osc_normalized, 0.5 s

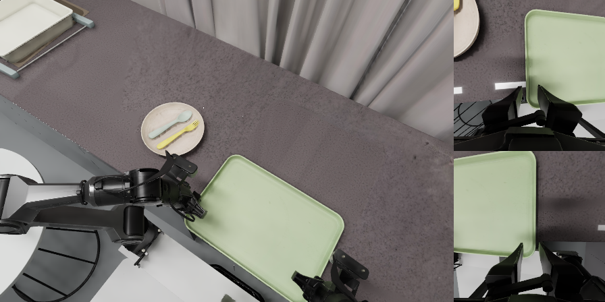R 121 -168 66, 23 14 -96, 0 -99 -15, 29. L 129 199 68, 32 -12 -94, -4 -99 11, 29. Camera -14 -10 802, 38 26 -89, 55 -83 0

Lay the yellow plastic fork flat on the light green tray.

[0.022, -0.037, 0.010, -0.026, -0.065, 0.013, 0.40, 0.139, 0.056, 0.042, 0.090, 0.025, -0.039, 0.39]
